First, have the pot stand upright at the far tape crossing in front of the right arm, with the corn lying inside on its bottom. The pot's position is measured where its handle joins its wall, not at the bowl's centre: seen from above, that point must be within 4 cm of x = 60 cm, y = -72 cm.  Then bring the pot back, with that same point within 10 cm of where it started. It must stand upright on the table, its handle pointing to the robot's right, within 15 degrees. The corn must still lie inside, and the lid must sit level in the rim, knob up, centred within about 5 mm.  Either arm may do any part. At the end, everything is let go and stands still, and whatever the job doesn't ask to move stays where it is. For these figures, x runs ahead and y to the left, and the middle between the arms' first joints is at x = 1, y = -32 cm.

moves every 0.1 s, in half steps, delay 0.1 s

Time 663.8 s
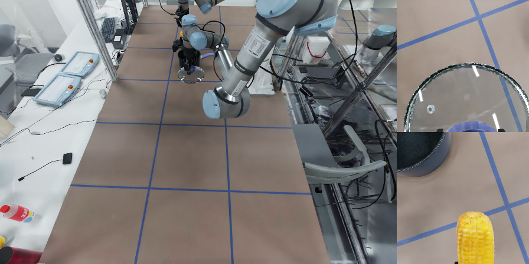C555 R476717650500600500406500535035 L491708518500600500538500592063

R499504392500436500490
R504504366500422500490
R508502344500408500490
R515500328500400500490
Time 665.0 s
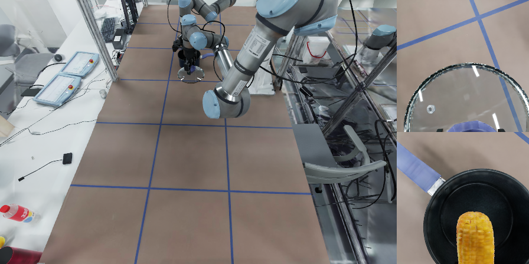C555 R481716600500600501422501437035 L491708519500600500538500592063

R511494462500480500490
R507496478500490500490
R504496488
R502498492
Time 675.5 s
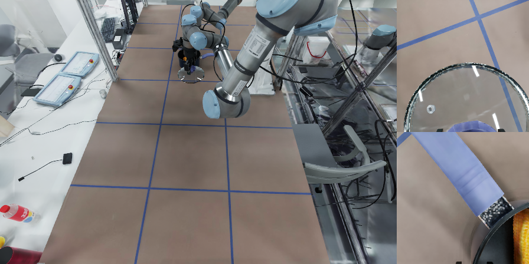C555 R498735605500600500430500428025 L491708519500600500538500592063

R502500500500500500483
hold
hold
hold
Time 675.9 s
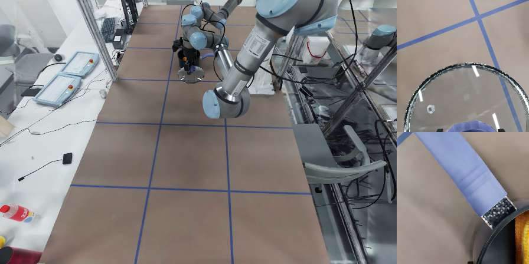C555 R498735605500600500430500428005 L491708519500600500538500592063

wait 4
R500486500
R500474500
R498464500
R496456500
R496450500
R496448498
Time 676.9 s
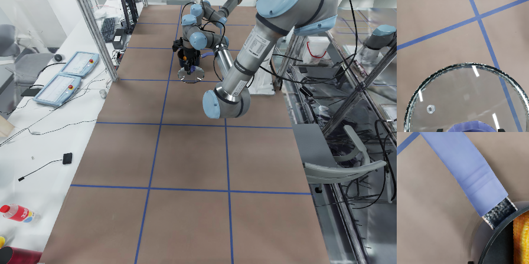C555 R498731606500600501430500428004 L491708519500600500538500592063

R496446498
R496458498
R496470496
R494480496
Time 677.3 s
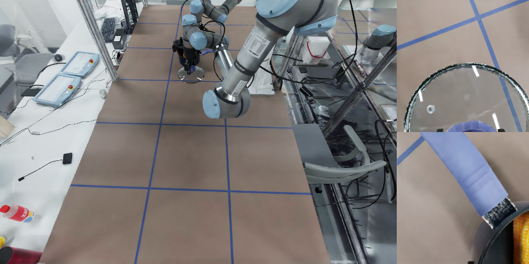C555 R498726606500600501430501428004 L491708519500600500538500592063

R494488496
R496492496
R496496498
hold
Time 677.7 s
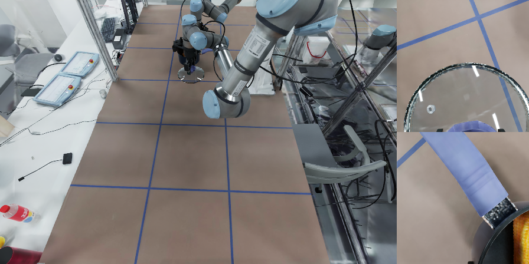C555 R498724605500600500430500428004 L491708519500600500539500592063

hold
hold
hold
R502504500
R502504502
R502504502
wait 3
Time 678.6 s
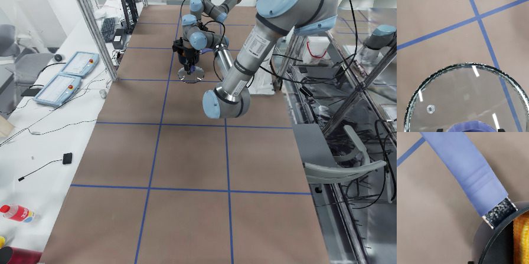C555 R498724605500600500430500428004 L491708519500600500539500592063

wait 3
R494500502
R476504513500494500497
R449510529502488500497
R417512548502480500497
R386514567502472500497
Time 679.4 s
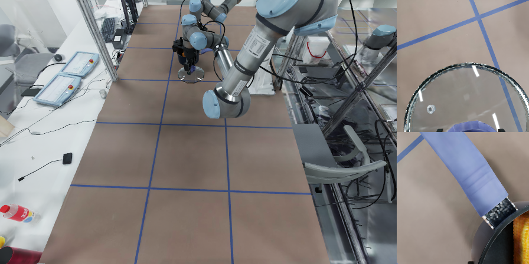C555 R496725607500600501432500427004 L491708519500600500539500592063

R360516588502466498497
R341512610502460498497
R326508627500458498497
R322500641500456498497
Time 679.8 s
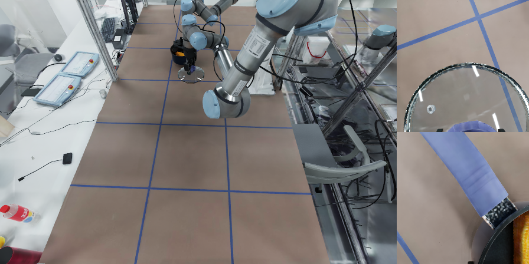C555 R478728619500600502444502417004 L491708519500600500539500592063

R324492649498456500497
R332486653498456500497
R348480648496460500497
R368476636496464500497
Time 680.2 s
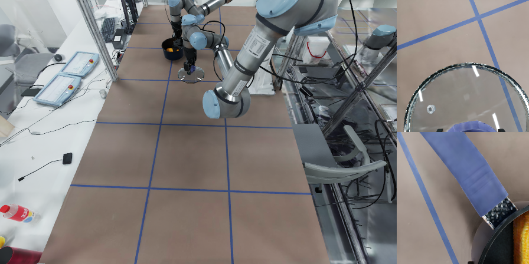C555 R457728637501600502460502408004 L491708519500600500539500592063

R393476617496470502497
R422478588496478502497
R448484557498486502497
R469488533498492500497
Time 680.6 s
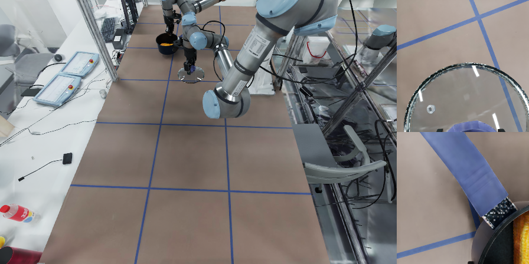C555 R446726649500600501470501405004 L491708519500600500539500592063

R482492515
R490494508
R492494502
R494496502
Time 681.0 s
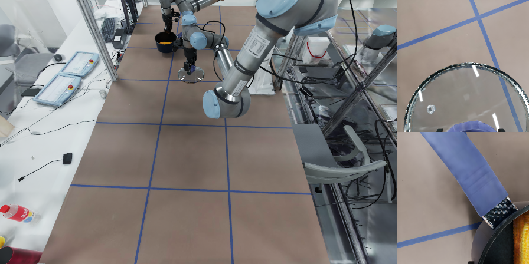C555 R444725652501600500473500404004 L491708519500600500539500592063

R496496500
hold
hold
hold
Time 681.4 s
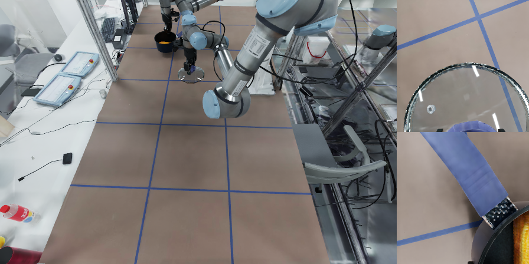C555 R443725652501600500473500404004 L491708519500600500539500592063

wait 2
R502508500
R502516500
R500522500
R502528500
R502530500
R502528498
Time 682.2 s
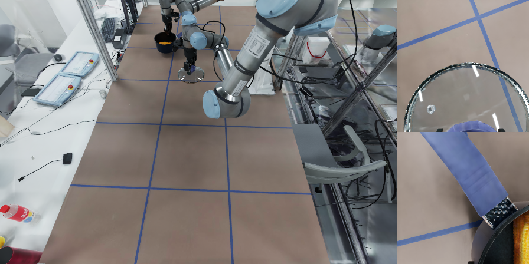C555 R443727652500600500473500404004 L491708519500600500538500592063

R502526498
R502522498
R502520498
R502518498
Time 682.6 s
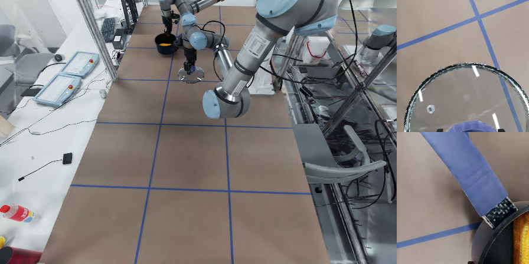C555 R443729652500600500472500404004 L491708519500600500538500592063

R500518498
R500516498
R500516498
R502514498
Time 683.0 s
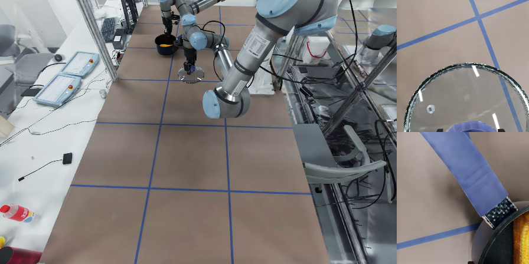C555 R443731652500600500472500404004 L491708519500600500538500592063

R502512498
R502512498
R502512498
R502512498
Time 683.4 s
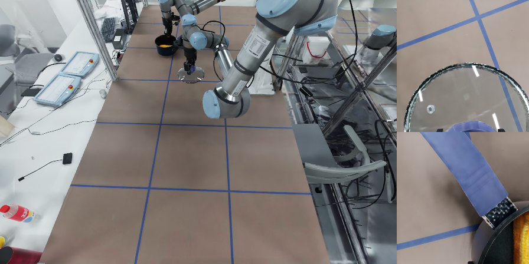C555 R443732652500600500472500404004 L491708519500600500538500592063

R502512498
R502512498
R502512498
R500512498
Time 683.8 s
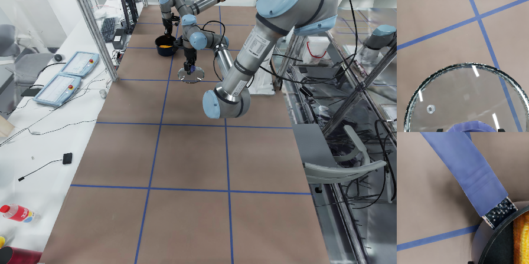C555 R443733652500600500472500404004 L491708519500600500538500592063

R500512498
R502510498
R502508498
R502508498
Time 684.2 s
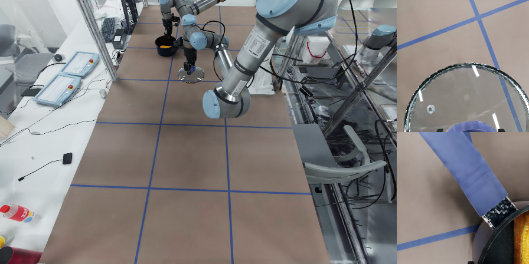C555 R443734652500600500473500404004 L491708519500600500538500592063

R502506498500500500528
R504506498500500500528
R504504498500500500527
R502504500500500500527
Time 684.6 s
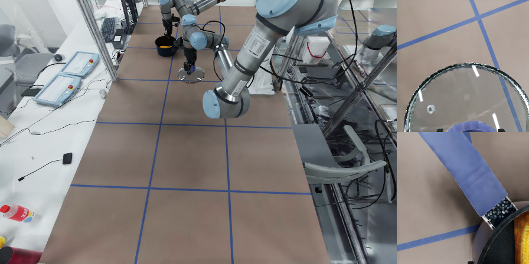C555 R443734652500600500473500404011 L491708519500600500538500592063

R502502502500500500520
R502502502500500500506
hold
hold
